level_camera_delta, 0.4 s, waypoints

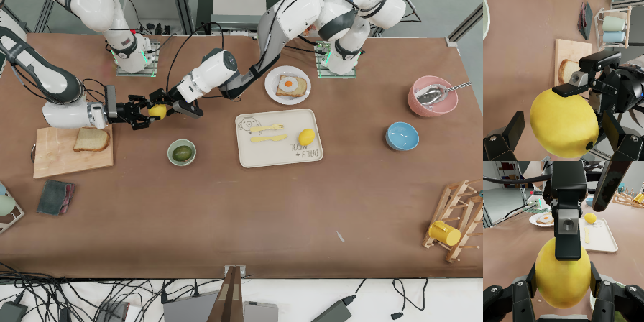R -314 823 487, 94 26 24, 24 0 -97, 62. L -313 820 485, -81 54 -21, -52 -84 -15, 88. Camera 1035, 1 95 33, 100 -1 0

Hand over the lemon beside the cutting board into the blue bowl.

R500499499500500499460 L490507497499500501501
